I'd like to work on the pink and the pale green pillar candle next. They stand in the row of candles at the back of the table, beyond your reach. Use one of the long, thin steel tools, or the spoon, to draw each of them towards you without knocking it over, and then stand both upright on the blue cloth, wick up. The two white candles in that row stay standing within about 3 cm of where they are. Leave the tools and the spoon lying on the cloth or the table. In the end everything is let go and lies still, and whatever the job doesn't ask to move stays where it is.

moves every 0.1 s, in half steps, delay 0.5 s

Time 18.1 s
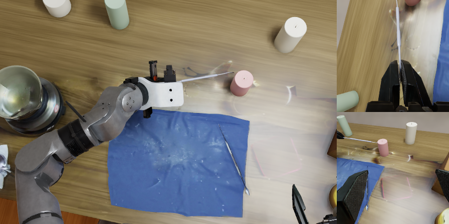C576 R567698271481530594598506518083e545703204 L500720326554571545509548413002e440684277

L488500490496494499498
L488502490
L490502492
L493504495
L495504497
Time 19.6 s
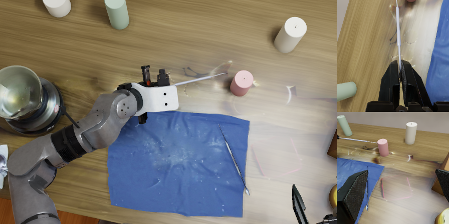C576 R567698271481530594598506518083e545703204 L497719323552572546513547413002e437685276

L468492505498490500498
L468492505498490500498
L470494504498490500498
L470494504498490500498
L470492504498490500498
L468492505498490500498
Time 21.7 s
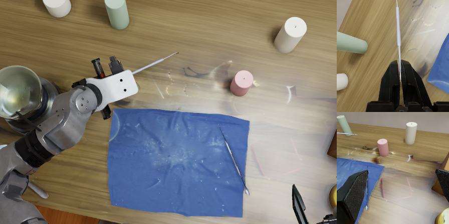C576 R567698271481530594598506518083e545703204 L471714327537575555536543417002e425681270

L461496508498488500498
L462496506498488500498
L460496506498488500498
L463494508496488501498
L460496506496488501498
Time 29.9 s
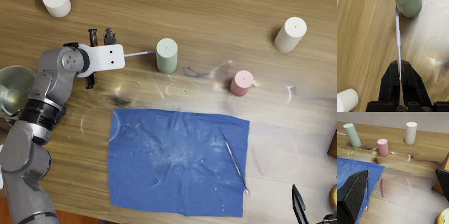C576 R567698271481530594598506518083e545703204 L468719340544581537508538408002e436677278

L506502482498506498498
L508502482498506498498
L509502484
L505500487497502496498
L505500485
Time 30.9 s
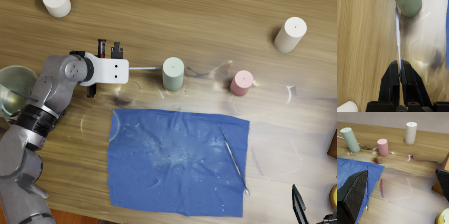C576 R567698271481530594598506518083e545703204 L471720334547582532496538408002e433678276

L507498486
L505500485
L504498489
L503498493
L503496495
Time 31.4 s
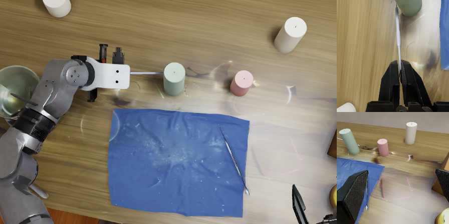C576 R567698271481530594598506518083e545703204 L472720332548582531494538408002e431678275

L501496496
L502496498
L502498498
hold
hold
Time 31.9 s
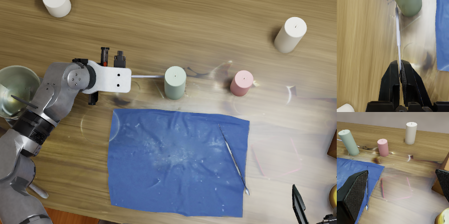C576 R567698271481530594598506518083e545703204 L472720330548582530494538408002e430678274

hold
hold
L489496494500496500498
L479492490500490500498
L477486487500486500498
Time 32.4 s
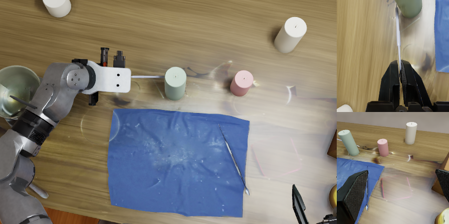C576 R567698271481530594598506518083e545703204 L473720330549582530495537407002e429678274

L479484486502486498498
L479484486502484498498
L481486490502486498498
L483488487502486498498
L481490486501484496498
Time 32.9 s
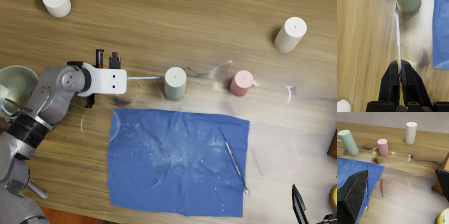C576 R567698271481530594598506518083e545703204 L470719328548582531498536407002e427678273

L478488482501482496498
L480486482501482494498
L483488485501484496498
L494500489501478487498
L500512492502470479498
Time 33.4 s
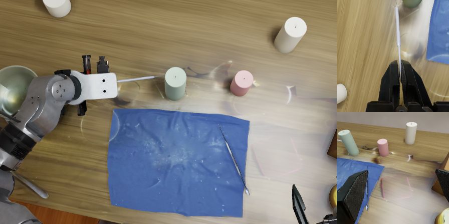C576 R567698271481530594598506518083e545703204 L465717325545582536509536407002e421676268

L505522495500466473498
L510520500500468473498
L511512502502478479498
L509512502502476481498
L509518502501474477498
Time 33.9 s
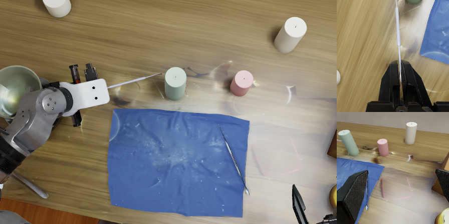C576 R567698271481530594598506518083e545703204 L461718320544579543528534410002e417676263

L508516500500478482498
L506516501502478481498
L510518500502474479498
L510518498500480482498
L511514502502478481498
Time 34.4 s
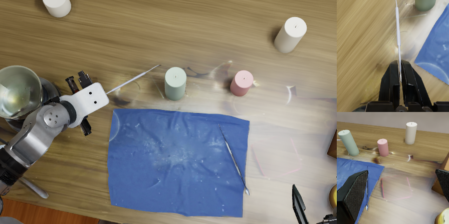C576 R567698271481530594598506518083e545703204 L463722319546572551549527417002e416681259

L508520500501476477498
L507518496500480482498
L504518501501478484498
L506522499500476482498
L507524496500478482498
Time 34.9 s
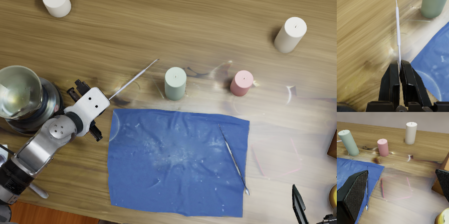C576 R567698271481530594598506518083e545703204 L464727319547566559567518428002e417688255

L502524500501482485498
L504528499502488489498
L504534497500488492498
L501530496501492496498
R496504509498502500500 L503524493
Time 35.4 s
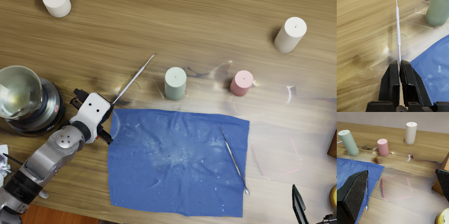C576 R567698271481530594598506518083e545703204 L467732318545559567581505442002e420696251

R490510519496502499500 L503518493
R485514526494502499500 L505516493
R483516528494502499500 L507516492
R483516528494504499500 L507516492
R483516528494504499500 L507516492
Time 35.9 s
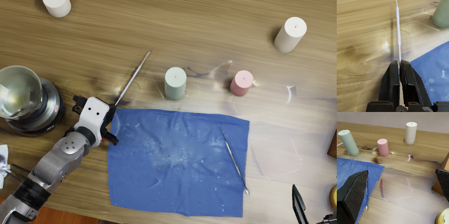C576 R567698271481530594598506518083e545703204 L467736319543555571586499449002e423700248

R485516526492504500500 L507514492
R485516526492502500500 L509512492
R483516526494502499500 L509508492
R483516528494502499500 L509508492
R483516528494504499500 L507508492
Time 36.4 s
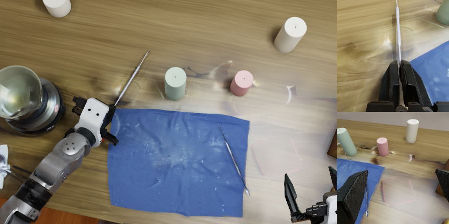C576 R564701277484533593599506515083e544705207 L466739319542555572586499450002e424701247

R483516528492504500500 L507506492
R481516526494504499500 L505504493
R483516526494502499500 L503504495
R483514526494502499500 L504502497500502500518
R483514528494502499500 L504500499500500500518
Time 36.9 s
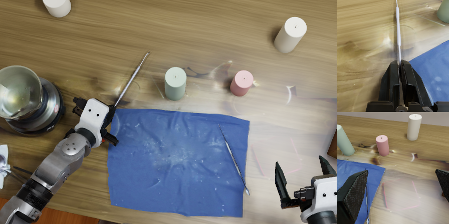C576 R561704283486537592599506513083e544706211 L466739319542555572586499449002e424701247

R483518528492504500500 L502500500500500500513
R483518528492504500500
R483518528492502500500
R483518526492502500500
R483516526494502499500
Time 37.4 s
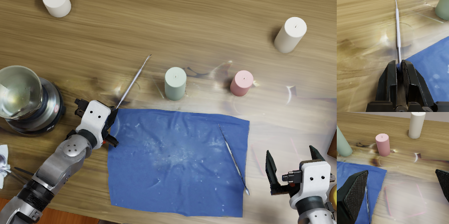C576 R558707288488541590599505511083e544707215 L467740318543556571586500448012e424701247

R483516526494504499500 L498490498500500500540
R483516528494504499500 L497480496500500500540
R483516528494502499500 L493472497500500498540
R483516528494502499500 L491470498502498498530
R481516528494502499500 L491470498502498498517
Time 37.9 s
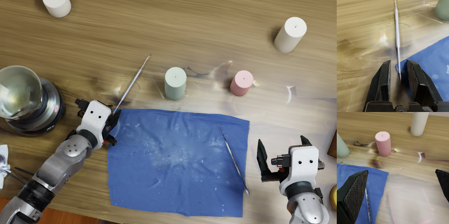C576 R554710295490546588600505508083e543707221 L467740318543556571586500448019e424701247

R480514529492502500500 L491468498502498498506
R481514528493502497500 L492470500
R483514528493502497500 L489474494502496498500
R481514528493502497500 L483478489504496497500
R480510531494502499500 L481478488505496497500
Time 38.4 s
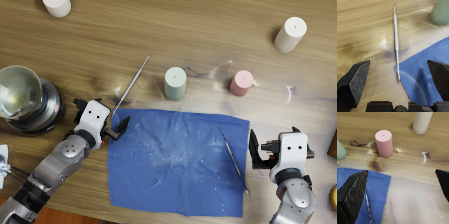C576 R551713300493549587600505506083e541708226 L467736317544555571585500448078e422700246

R480512529494502499500 L481474490505496497500
R481514528493502497500 L482472492507496496500
R481512528495502497500 L482474492507496496500
R481508528495502497500 L482476494507496494500
R486502521 L487480497505498497500
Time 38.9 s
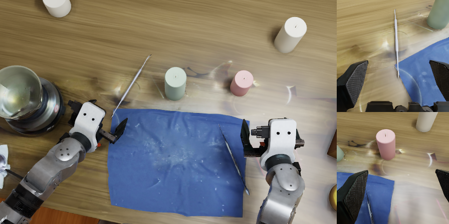C576 R548717306495554584600504503083e539707232 L465732314543554572586500449081e419698244

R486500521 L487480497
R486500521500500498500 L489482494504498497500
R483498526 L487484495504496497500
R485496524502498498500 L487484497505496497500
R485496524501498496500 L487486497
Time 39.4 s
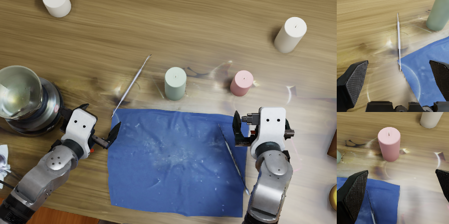C576 R545720311498558581600504500083e536707237 L462728312543551574587500450081e417696240

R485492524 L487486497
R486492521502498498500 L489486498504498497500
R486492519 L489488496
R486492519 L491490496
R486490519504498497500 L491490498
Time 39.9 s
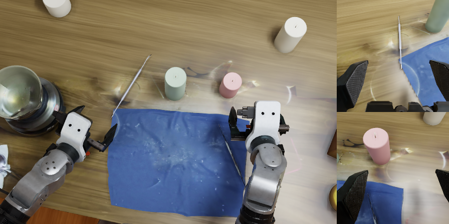C576 R544723313499561579600504498083e535706239 L460726310543549576587500451081e415694237

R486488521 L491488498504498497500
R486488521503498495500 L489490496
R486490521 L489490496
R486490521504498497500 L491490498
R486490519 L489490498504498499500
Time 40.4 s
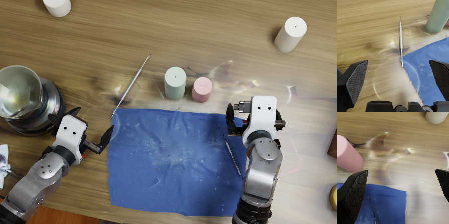C576 R543724315500563578600503498083e533706241 L458724309543548577588500452081e414693235

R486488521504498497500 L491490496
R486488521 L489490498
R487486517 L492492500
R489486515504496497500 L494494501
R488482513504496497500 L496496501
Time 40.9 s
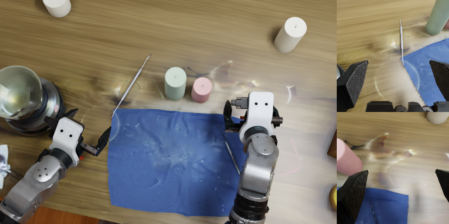C576 R542725318501564577600503497083e532705243 L457722307543547578588499452081e414692233

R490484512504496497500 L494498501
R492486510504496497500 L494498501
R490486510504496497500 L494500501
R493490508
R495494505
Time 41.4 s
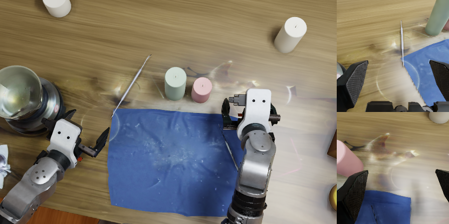C576 R541726319501564577600503496083e531704244 L457721307543545578588499452081e413691232

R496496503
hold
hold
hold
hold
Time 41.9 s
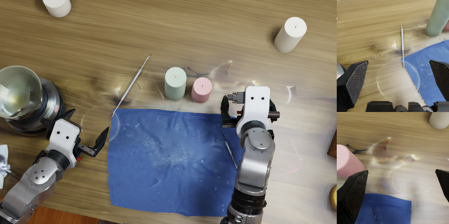C576 R541724320501563577600502497083e531704245 L456721307543545578588500452081e413691232

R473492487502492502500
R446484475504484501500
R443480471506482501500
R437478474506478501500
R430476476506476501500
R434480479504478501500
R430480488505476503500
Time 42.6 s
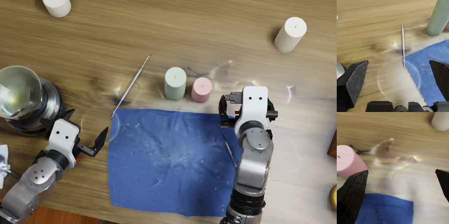C576 R538723319499562578600502500083e531704245 L456721307542545578588500453081e413691232

R432484496503476504500
R434484500503478504500
R455490499502486502500
R464494502500488502500
R466494505500488502500
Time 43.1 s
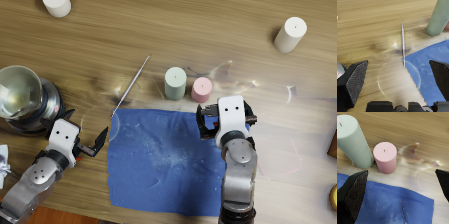C576 R524718315487558580599501516083e529706242 L456721307542545578588500453081e413691232

R467494507500488502500
R468498505501490504500
R475496505501492504500
R477494507503492504500
R479494507502492502500
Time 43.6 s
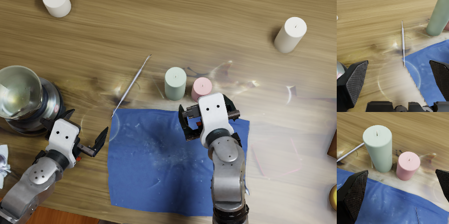C576 R514714316477556580596500528083e528706243 L456721307542545578588500453081e413691232

R478494505502492502500
R478494505503492504500
R482496504501494504500
R488498502
R492498502
